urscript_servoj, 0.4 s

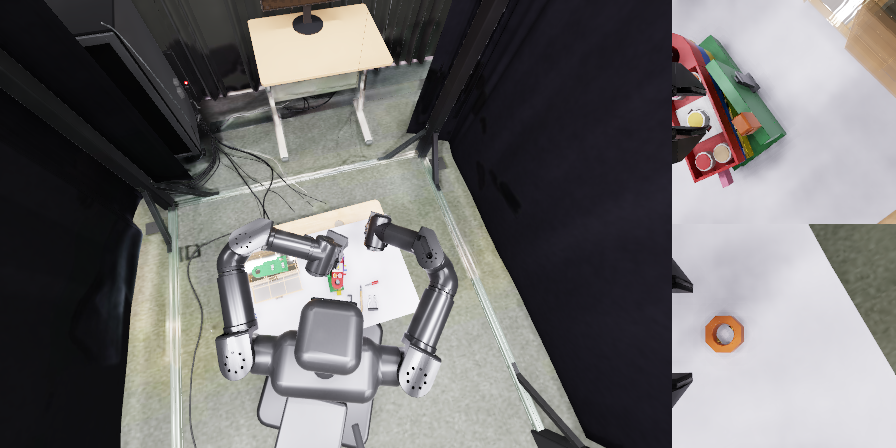R joints -100 -22 128 -87 113 -50 -31, 485 -163 84, -1 1 -100, -99 16 1, 58. L joints -101 18 -112 -115 -123 -59 34, 352 10 141, -4 -6 -100, 93 -38 -2, 24. Camera 66 -6 1294, 38 2 -92, 8 -100 2
servoj([-1.7456, -0.3870, 2.2381, -1.5264, 1.9792, -0.8705, -0.5429]) # right
rq_move(113) # right
servoj([-1.7705, 0.3117, -1.9625, -2.0138, -2.1391, -1.0363, 0.5981]) # left
rq_move(197) # left

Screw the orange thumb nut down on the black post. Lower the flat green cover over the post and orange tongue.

rq_move(114) # right
servoj([-1.7920, 0.3765, -1.9420, -2.0682, -2.0894, -1.0871, 0.5655]) # left
rq_move(198) # left
